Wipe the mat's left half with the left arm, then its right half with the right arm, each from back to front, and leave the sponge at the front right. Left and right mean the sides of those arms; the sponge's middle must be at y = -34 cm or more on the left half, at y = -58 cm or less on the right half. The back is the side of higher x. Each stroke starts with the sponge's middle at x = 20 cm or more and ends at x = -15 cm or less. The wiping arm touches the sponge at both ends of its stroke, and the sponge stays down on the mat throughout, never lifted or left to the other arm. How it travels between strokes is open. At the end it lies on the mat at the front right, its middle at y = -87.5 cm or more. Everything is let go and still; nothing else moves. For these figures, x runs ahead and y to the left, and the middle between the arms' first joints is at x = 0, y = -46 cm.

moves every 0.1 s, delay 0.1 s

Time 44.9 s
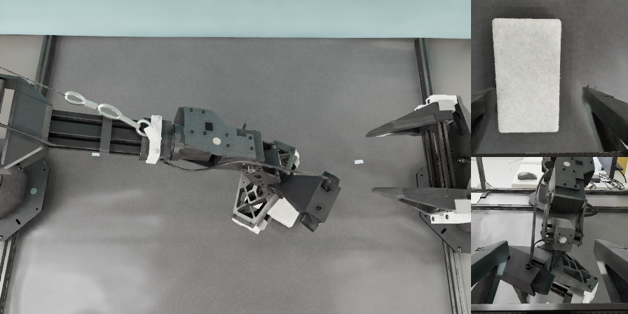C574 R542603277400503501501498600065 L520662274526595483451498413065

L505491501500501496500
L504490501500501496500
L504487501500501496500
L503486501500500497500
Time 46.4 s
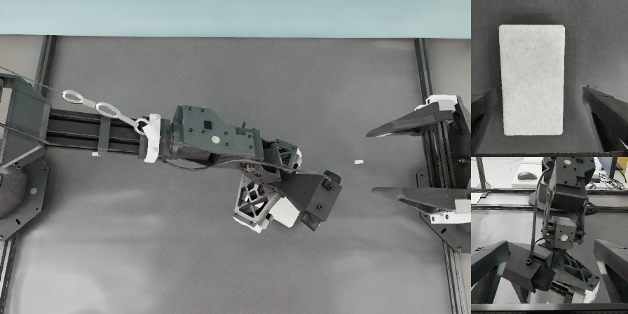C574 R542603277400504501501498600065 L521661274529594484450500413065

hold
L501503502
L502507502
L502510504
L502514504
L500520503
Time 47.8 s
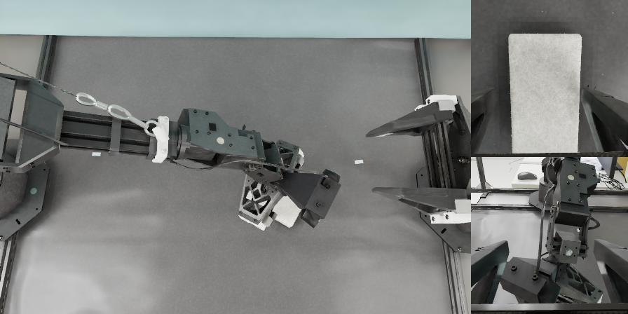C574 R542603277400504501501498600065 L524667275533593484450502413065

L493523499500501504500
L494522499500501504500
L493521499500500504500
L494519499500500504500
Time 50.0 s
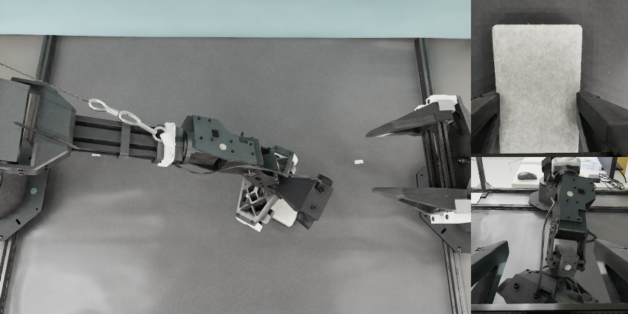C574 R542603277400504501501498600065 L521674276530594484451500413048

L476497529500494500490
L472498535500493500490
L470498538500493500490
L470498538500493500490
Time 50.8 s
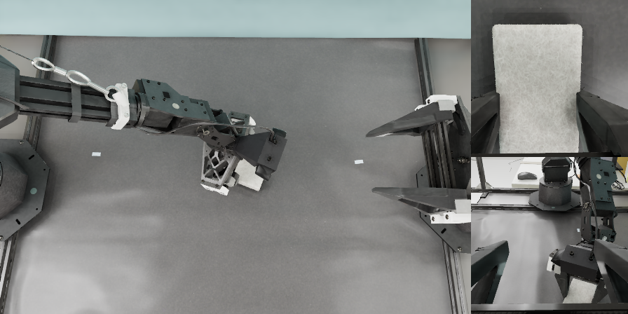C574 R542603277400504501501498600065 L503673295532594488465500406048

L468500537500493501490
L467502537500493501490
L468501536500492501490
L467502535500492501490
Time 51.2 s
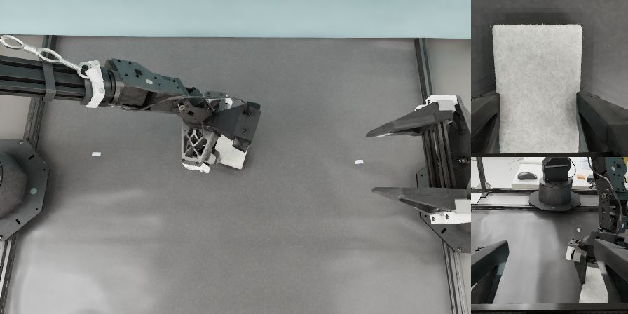C574 R542603277400504501501498600065 L493673306533594491473500404048

L467502535500492501490
L467502535500493501490
L467502535500493501490
L466502535500492501490
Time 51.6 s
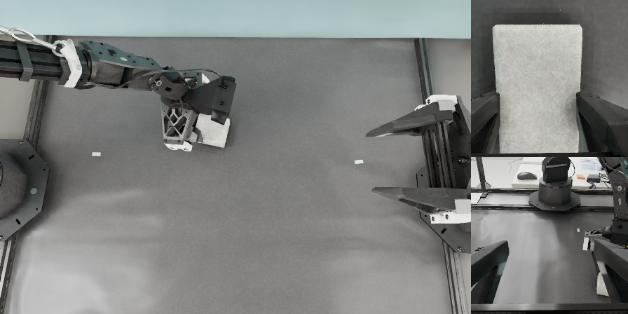C574 R542603277400504501501498600065 L484673317534594493481500402048

L466503534500492501490
L467503534500492500490
L466503534500493501490
L466503534500492501490
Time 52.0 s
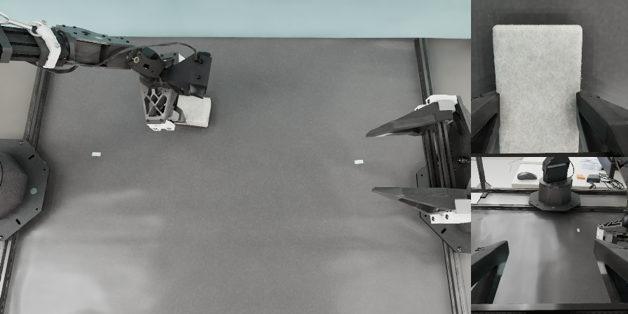C574 R542603277400504501501498600065 L474673329535594496490500401048

L469503530500493501490
L471504526500494501490
L478503520500496501490
L482503514499497501490
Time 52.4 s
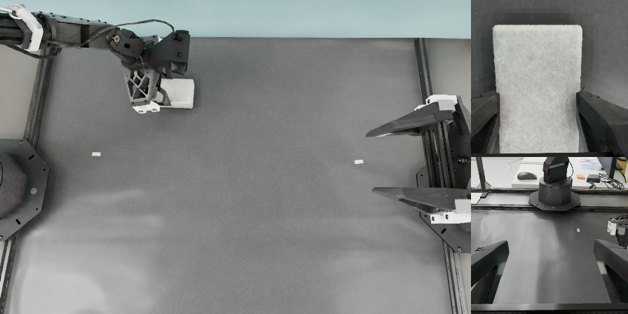C574 R542603277400504501501498600065 L466673338535594500497501400048

L489503504
L493502496
L495502485
L497503476
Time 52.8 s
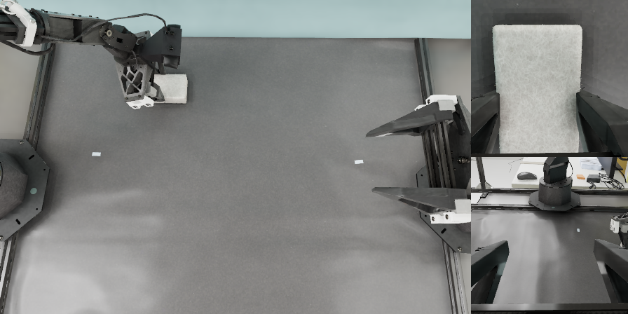C574 R542603277400504501501498600065 L463674338534594500499500400048

L498503466
L499504458
L499504454
L498504453
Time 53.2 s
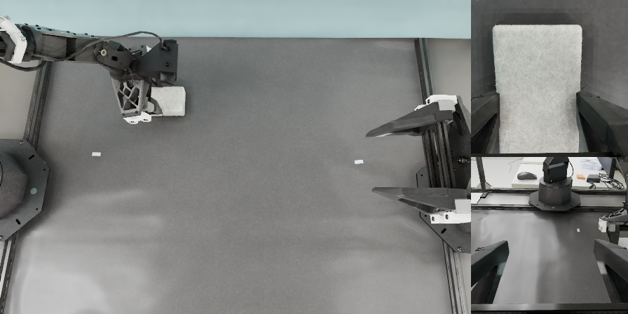C574 R542603277400504501501498600065 L463673328535594501500501400048

L497504453
L497504454
L496505454
L495505454500502502490
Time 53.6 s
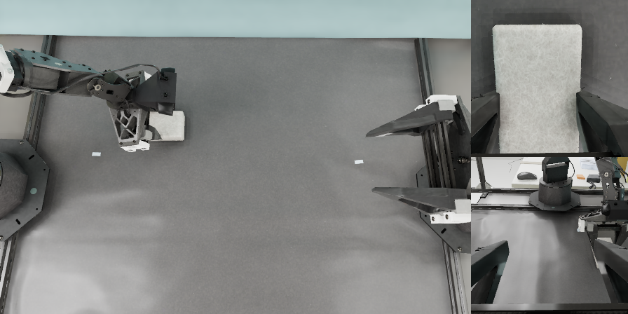C574 R542603277400504501501498600065 L463673313536593501501501400048

L495505455500503502490
L495505454499504502490
L494506455499503502490
L494505455500503502490
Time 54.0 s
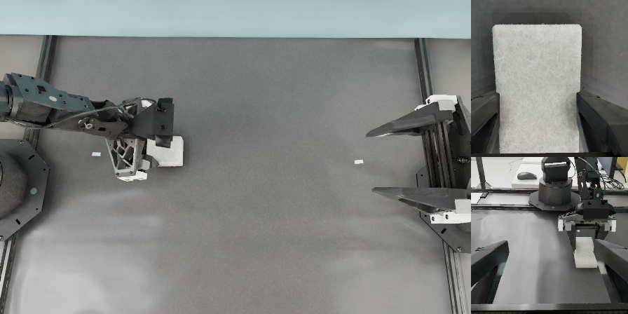C574 R542603277400504501501498600065 L463673299536593501501500400048

L493506455500503503490
L493506455500504503490
L494506456501504502490
L493506457501504502490
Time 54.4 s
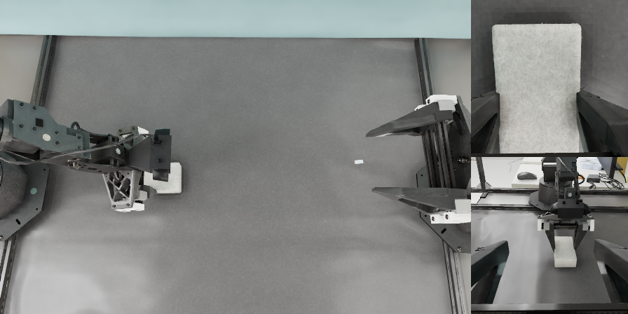C574 R542603277400504501501498600065 L462673284535594500503499400048

L493506457501505503490
L493506458501505503490
L494506458502504502490
L496505458502504502490
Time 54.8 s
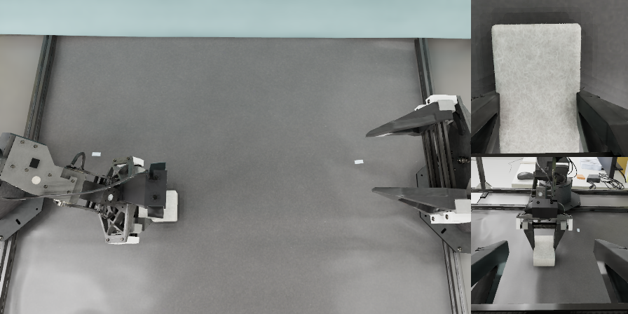C574 R542603277400504501501498600065 L460674270535594500503499400048

L497504457502505502490
L498505458502504502490
L499504457502504501490
L499504457502504501490
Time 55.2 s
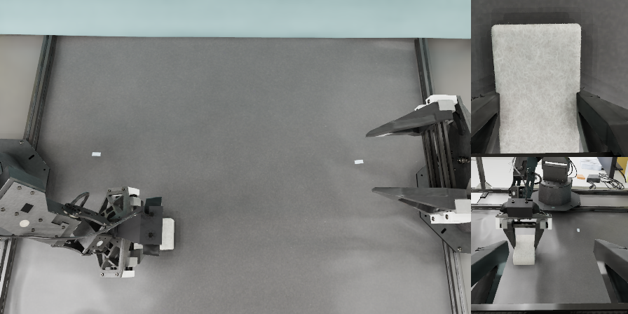C574 R542603277400504501501498600065 L459674256534594500502500400048

L498504457502504501490
L498504457501503501490
L498504459501503501490
L498504463501503501490
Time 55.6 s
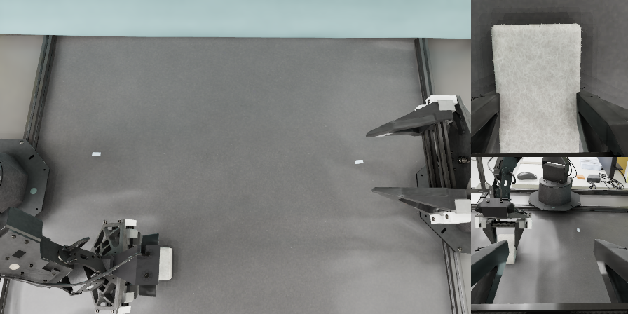C574 R542603277400504501501498600065 L459674243534594500502500400048

L499503474501503500490
L499503481
L500502484
L500497488
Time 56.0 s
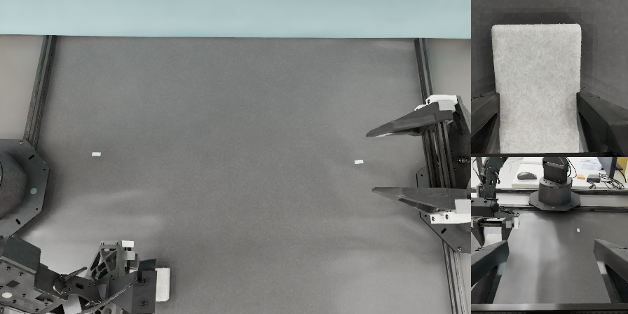C574 R542603277400504501501498600065 L458674236534594500501500400048

L501492492
L501484496
L502475497
L503479496
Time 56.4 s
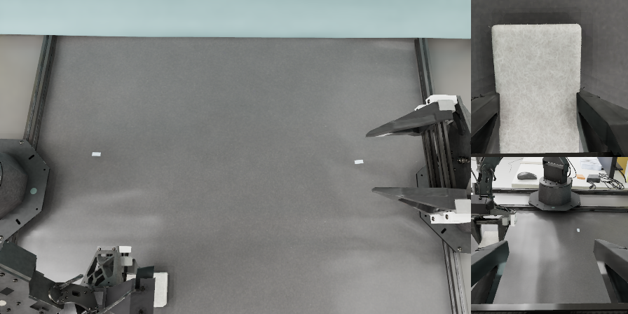C574 R542603277400504501501498600065 L458670235533594501500501400048

L503489496
L503495496
L503497496
L503497496
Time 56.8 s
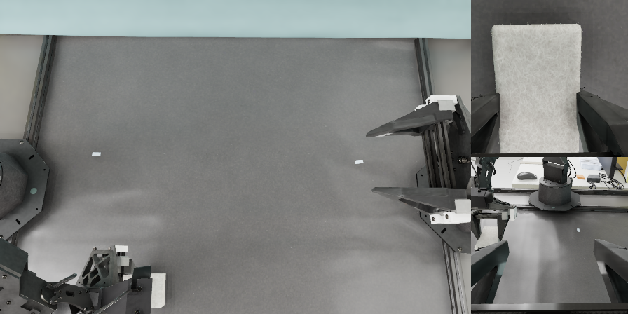C574 R542603277400504501501498600065 L458668235533595501501501400048

L503496495
L503497497
L502499499
hold
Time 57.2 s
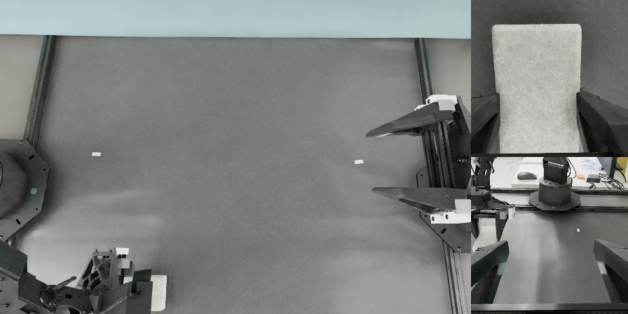C574 R542603277400504501501498600065 L458667234534594500499500400048

hold
hold
L504500504
L506500507
L513500517
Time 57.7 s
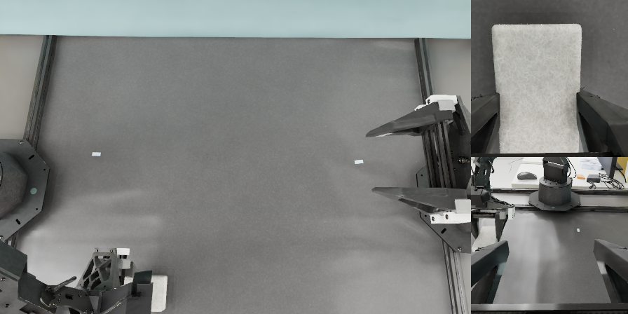C574 R542603277400504501501498600065 L459667234534594500497501400048

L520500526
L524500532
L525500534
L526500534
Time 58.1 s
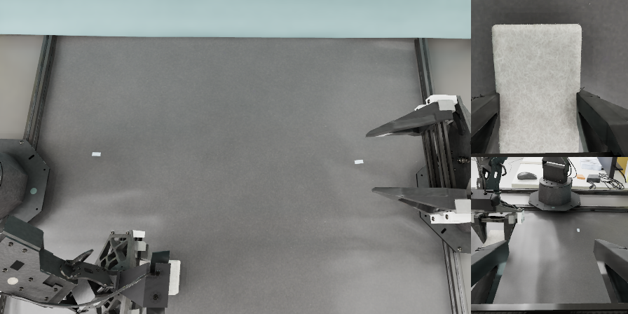C574 R542603277400504501501498600065 L466666244534594500497501400048

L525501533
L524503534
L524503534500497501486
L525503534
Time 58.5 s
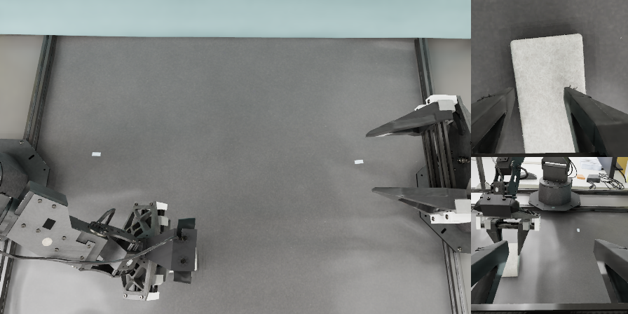C574 R542603277400504501501498600065 L475665255534594500497501400036

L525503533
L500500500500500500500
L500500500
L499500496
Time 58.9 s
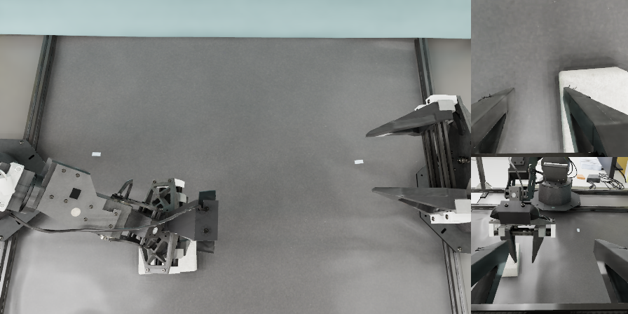C574 R542603277400504501501498600065 L480665259535594500496502400036

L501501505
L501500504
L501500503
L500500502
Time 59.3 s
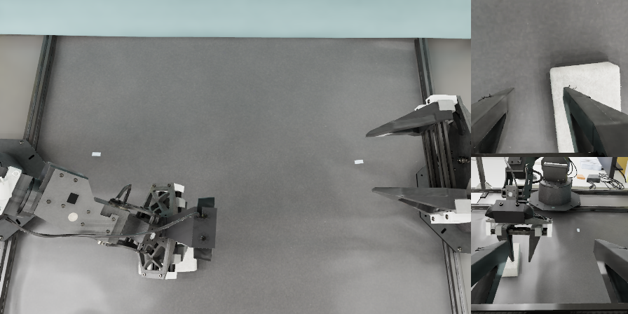C574 R542603277400504501501498600065 L480665260534594500496502400036

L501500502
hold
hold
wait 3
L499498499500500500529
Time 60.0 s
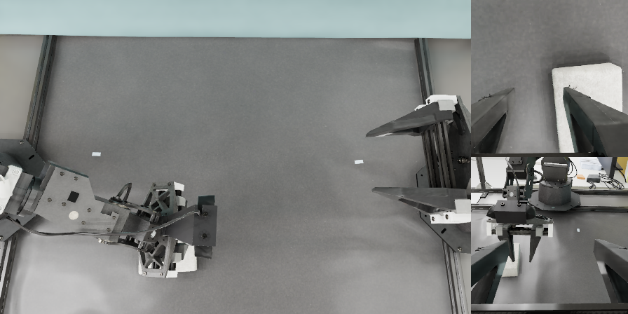C574 R542603277400504501501498600065 L480665260534594500497501400036

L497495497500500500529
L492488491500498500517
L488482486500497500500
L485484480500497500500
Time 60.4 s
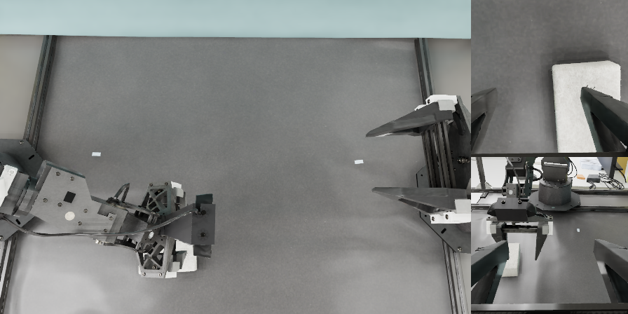C574 R542603277400504501501498600065 L478662259534594501501501400064

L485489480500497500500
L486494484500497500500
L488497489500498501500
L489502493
